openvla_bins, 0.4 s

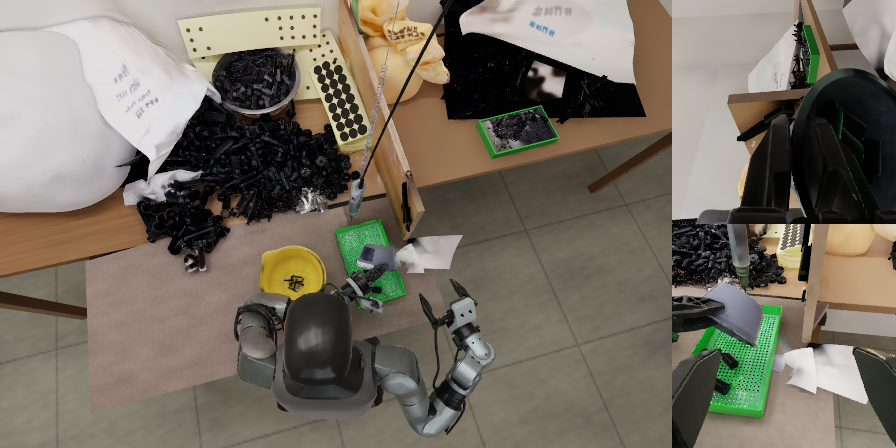R 252 164 915, -39 -73 56, 92 -36 17, 82. L 129 114 984, 81 -53 26, -9 32 94, 9. Camera 1108, 1 -34 -94

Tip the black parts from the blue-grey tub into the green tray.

128 128 128 128 128 128 255 127 128 129 128 127 127 0
